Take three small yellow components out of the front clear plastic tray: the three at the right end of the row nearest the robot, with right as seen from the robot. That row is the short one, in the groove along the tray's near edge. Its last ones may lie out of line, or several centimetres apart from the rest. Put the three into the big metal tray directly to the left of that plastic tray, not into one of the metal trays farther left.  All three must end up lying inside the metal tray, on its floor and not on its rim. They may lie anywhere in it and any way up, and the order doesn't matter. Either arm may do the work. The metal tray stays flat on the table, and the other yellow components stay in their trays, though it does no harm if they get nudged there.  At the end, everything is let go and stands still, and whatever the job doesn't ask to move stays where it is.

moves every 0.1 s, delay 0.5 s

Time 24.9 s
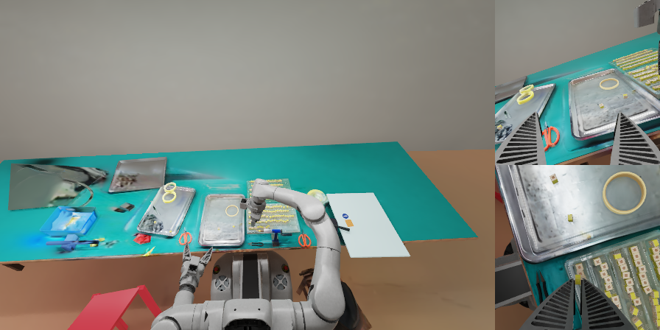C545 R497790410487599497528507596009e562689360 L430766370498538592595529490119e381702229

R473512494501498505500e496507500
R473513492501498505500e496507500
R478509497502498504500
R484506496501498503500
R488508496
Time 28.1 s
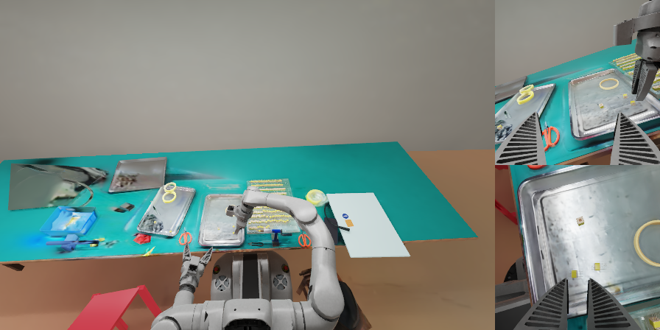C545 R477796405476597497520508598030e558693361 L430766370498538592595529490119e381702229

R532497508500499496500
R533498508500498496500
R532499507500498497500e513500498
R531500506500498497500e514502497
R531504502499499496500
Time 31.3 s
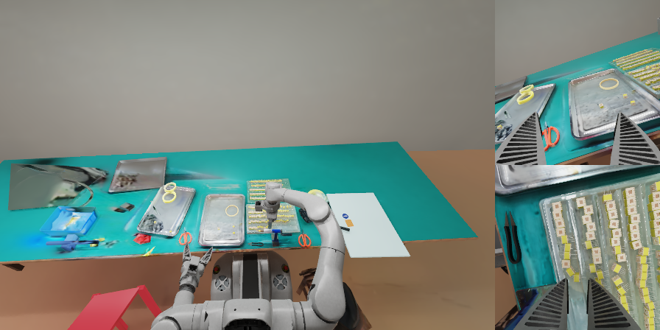C545 R526801414500600495516505599029e572687359 L430766370498538592595529490119e381702229

R500502498500500500493
R500501499500501500494
R500501499500501500495
R499500499500500500495
R500495499500500500495
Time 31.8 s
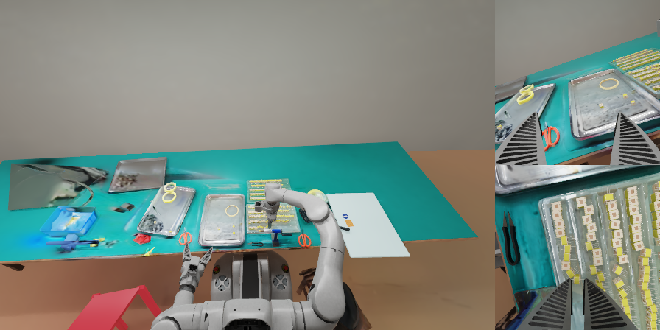C545 R526801414500600494516506599015e571687359 L430766370498538592595529490119e381702229

R500489500500500500495
R500479501500500500507
R500472501
R500480502
R501492502
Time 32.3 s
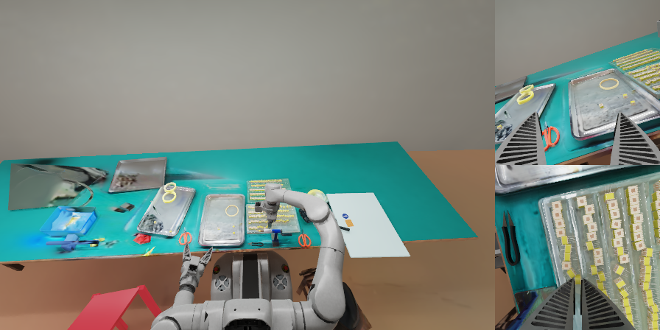C545 R526801413500600494516506599009e572687359 L430766370498538592595529490119e381702229

R501498500
R501498500
R500498501
R500498501
hold
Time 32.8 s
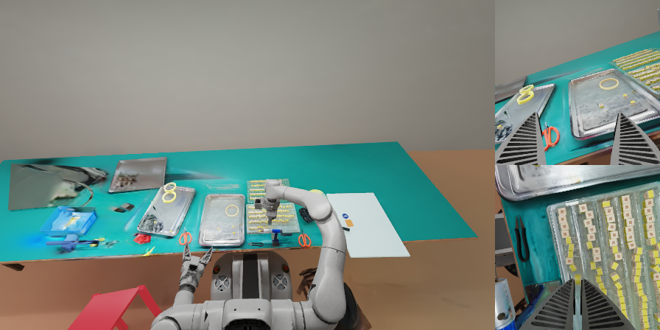C545 R525794414500600494516506599009e572683358 L430766370498538592595529490119e381702229

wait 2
R486498500500500501500
R471496500500500502500
R473498499
R474500499501500502500
R467499500501500504500
R464499499501500504500
R464500499501500504500
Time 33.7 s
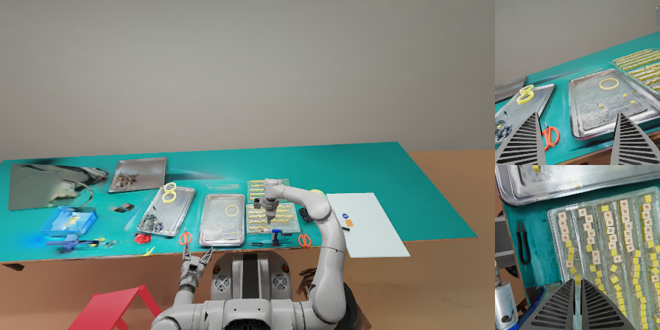C545 R520792414499600494516506599009e570682359 L430766370498538592595529490119e381702229

R464500499500500504500e483514503
R464501499500500504500e482515502
R465505497500500503500
R464504498501500504500
R463504498501500504500
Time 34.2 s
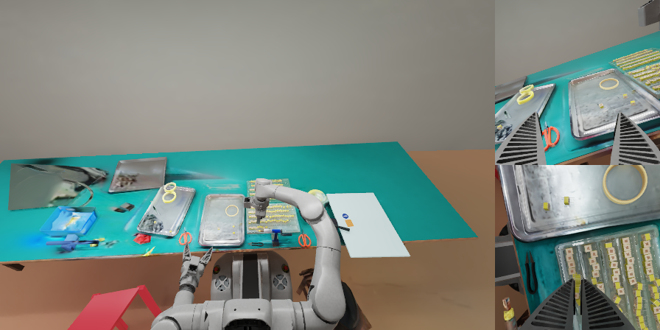C545 R504790413493600496516505599009e562685360 L430766370498538592595529490119e381702229

R464506499501500504500
R462507498501500505500
R463508498501500505500
R466512498501499505500
R469514498501499505500
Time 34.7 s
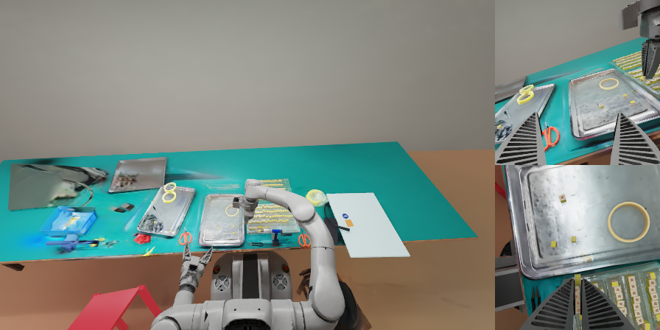C545 R485790413486599497516505599009e553690361 L430766370498538592595529490119e381702229

R474513498500500504500
R478511498500500503500
R484508499
R489509499
R492510500e495512497
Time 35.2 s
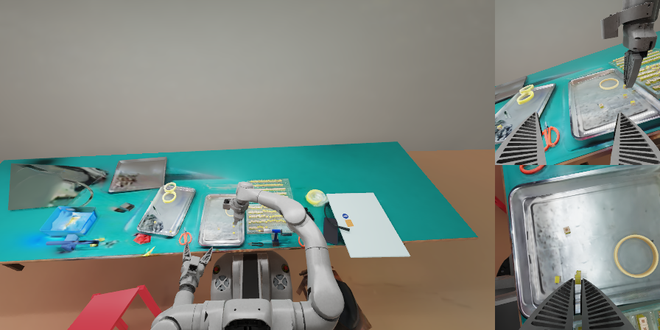C545 R469793413478597499516504599009e545695360 L430766370498538592595529490119e381702229

R493510500e496512497
R495510497
R496508498
R496506499
R495506500
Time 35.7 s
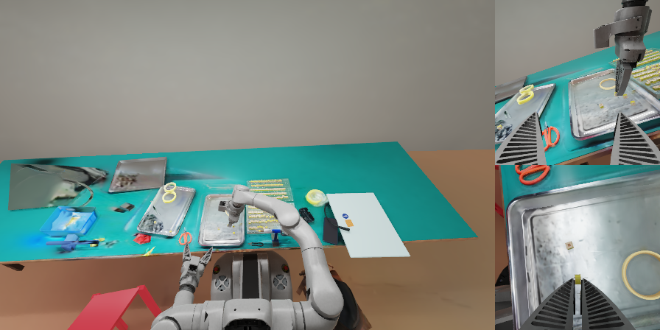C545 R462797413475597500516504599009e540700358 L430766370498538592595529490119e381702229

R496506500
R498505500
R499504500
R499503500500499501523
R499503500500499501523
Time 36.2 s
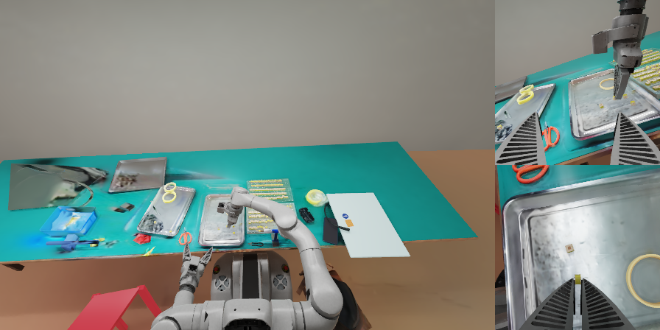C545 R460800413475597499516505599009e537703357 L430766370498538592595529490119e381702229

R500503500500499500513
R499503500
R499501500
hold
hold
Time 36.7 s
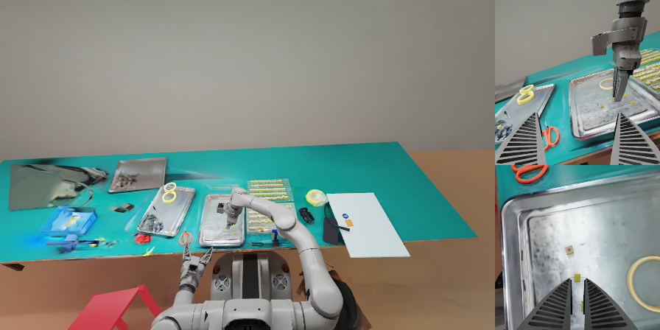C545 R460801413474597499516505599029e536704357 L430766370498538592595529490119e381702229

hold
hold
R502488500
R503476500
R510463500501501505500
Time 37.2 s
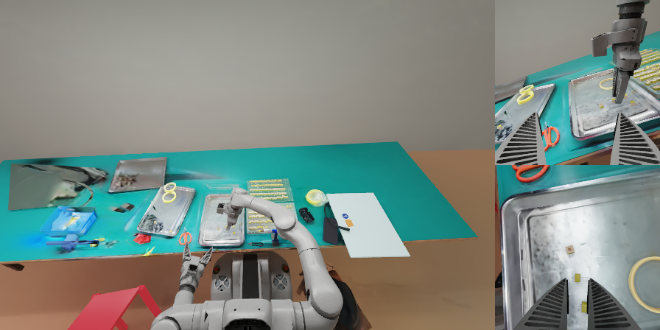C545 R460802412475597499515505599031e537703357 L430766370498538592595529490119e381702229

R517458499500501509500
R532460502500501509500
R534462502501501509500
R521477502501501505500
R508491503e511501499
R500496500e500503500
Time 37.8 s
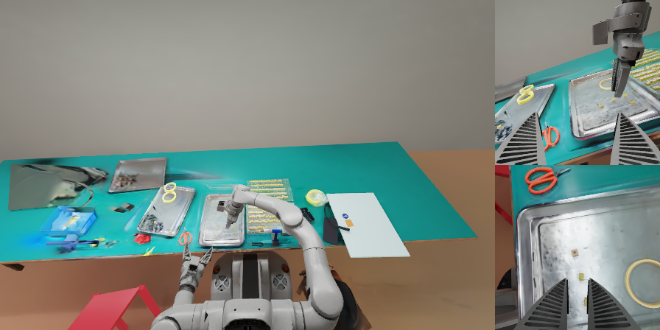C545 R462790411468595498514506599031e546699359 L430766370498538592595529490119e381702229

R502501497
R501501498
hold
hold
hold
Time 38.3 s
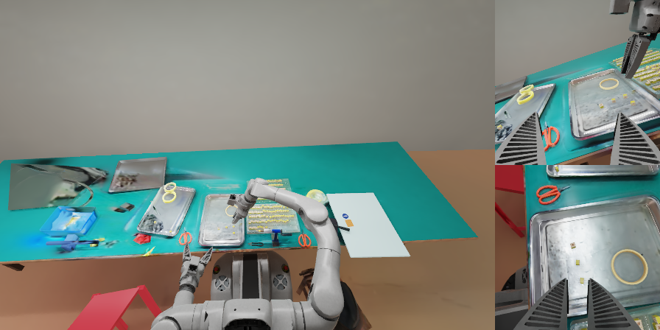C545 R470780412461592500514506599031e563695360 L430766370498538592595529490119e381702229

hold
hold
hold
hold
hold
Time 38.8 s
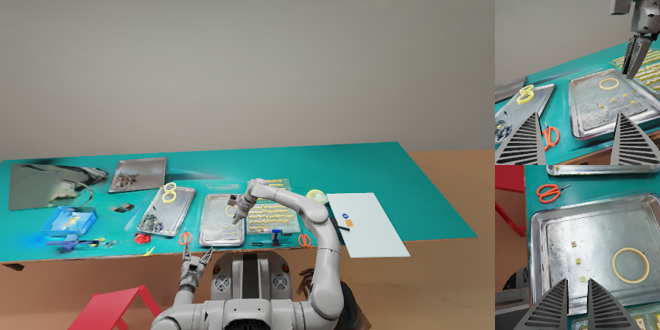C545 R471781412461592500514507599031e563695360 L430766370498538592595529490119e381702229

hold
hold
hold
hold
hold
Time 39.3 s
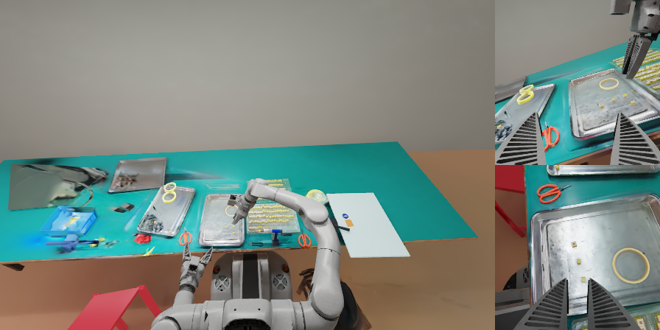C545 R471781411461592499514507599031e563695360 L430766370498538592595529490119e381702229

hold
hold
hold
hold
hold
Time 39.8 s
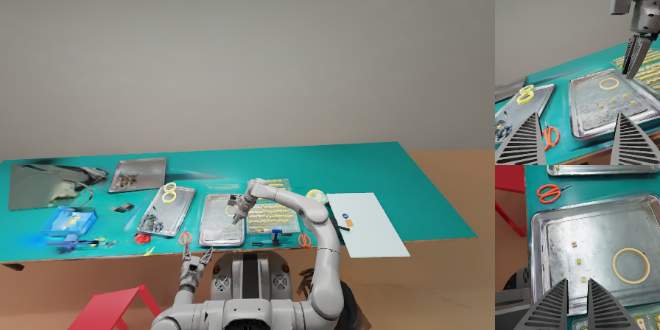C545 R470781411461592499514507599031e563695360 L430766370498538592595529490119e381702229

done
